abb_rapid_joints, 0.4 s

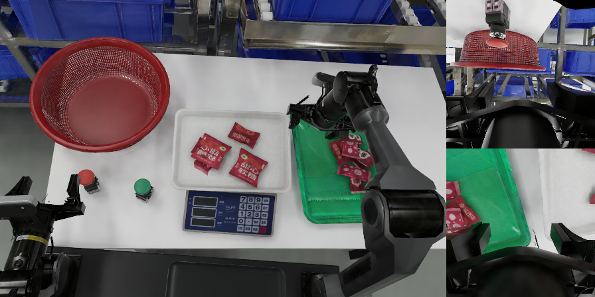R joints 5 105 -81 2 66 13, 371 -258 148, 11 3 -99, 16 99 4, 81. L joints 3 0 3 6 21 -9, 174 320 149, 95 12 -30, -14 99 -5, 86. Camera -26 4 857, 41 -6 -91, 7 -99 10
T_ROB_R: MoveAbsJ [5.1,105.2,-80.9,2.2,66.0,13.5], vmax, fine, tool0;
T_ROB_R: g_MoveTo 81.3;
T_ROB_L: MoveAbsJ [2.6,0.0,2.6,5.7,20.9,-8.6], vmax, fine, tool0;
T_ROB_L: g_MoveTo 85.8;

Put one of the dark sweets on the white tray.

T_ROB_R: MoveAbsJ [-4.8,110.2,-85.4,1.3,65.5,0.3], vmax, fine, tool0;
T_ROB_R: g_MoveTo 82.2;
